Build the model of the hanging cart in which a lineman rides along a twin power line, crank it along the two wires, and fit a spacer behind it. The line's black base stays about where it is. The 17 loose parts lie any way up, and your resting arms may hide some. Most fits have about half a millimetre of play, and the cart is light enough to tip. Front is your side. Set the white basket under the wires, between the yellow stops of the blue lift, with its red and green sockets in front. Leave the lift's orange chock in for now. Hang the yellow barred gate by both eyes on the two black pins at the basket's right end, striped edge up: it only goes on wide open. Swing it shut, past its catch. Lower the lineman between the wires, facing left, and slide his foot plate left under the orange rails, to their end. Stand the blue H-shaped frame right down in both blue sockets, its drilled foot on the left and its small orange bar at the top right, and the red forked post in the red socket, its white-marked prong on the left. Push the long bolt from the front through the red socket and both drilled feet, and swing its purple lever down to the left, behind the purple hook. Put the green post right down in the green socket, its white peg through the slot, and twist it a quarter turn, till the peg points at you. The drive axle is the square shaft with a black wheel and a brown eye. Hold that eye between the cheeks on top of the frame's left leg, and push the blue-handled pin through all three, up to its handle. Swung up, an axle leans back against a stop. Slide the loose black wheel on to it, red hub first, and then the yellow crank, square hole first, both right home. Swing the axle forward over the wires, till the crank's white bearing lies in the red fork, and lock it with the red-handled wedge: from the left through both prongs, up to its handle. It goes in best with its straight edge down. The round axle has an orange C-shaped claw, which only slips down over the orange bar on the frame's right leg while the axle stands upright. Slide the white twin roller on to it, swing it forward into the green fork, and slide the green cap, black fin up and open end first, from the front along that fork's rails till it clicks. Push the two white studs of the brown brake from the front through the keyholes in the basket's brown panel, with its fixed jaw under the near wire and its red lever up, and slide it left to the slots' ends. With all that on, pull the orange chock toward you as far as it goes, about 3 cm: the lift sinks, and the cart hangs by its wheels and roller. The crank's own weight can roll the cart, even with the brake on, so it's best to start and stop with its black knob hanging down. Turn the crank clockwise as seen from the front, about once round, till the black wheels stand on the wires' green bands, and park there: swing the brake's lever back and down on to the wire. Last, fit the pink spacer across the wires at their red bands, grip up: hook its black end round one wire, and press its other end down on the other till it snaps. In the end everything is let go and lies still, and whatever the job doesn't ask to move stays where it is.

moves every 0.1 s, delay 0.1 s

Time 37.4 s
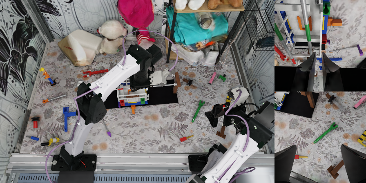C561 R579695335467550581594509532089 L493707366502600502507502400012

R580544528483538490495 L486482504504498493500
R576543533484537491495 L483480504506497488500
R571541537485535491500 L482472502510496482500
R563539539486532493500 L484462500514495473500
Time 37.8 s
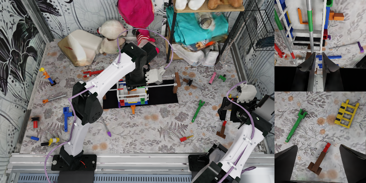C561 R599711341496569573600507499084 L487705367503600503511502401012

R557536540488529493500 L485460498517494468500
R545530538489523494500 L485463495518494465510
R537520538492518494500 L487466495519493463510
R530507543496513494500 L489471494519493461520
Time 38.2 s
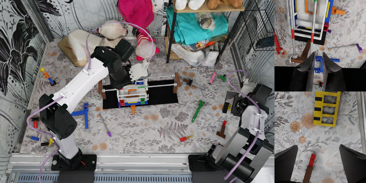C561 R611729348510584553597504475083 L477695363526595517522512403018

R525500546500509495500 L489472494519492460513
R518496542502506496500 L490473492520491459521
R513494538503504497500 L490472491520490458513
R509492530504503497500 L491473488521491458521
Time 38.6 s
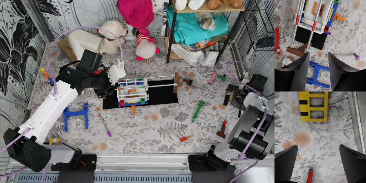C561 R616734357515588546595501467083 L467690358551578537539517410041

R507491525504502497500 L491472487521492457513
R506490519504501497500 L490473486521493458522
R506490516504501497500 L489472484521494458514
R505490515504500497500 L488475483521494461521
